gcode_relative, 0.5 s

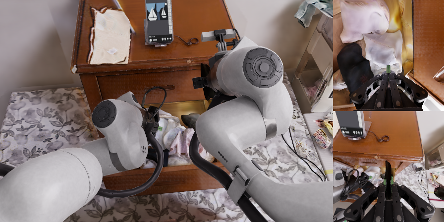R 453 -120 487, 62 11 -78, 19 -98 2, 15. L 460 30 249, 42 -36 -83, 80 -28 53, 0. Camera -118 15 1123, 60 -1 -80, -2 -100 0

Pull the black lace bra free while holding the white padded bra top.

T1 G91 G1 X26.5 Y-29.1 Z81.7 A-0.1 B0.7 C-0.1 S0.2
T2 G91 G1 X-14.3 Y11.8 Z44.7 A1.1 B2.0 C-0.3 S40.0
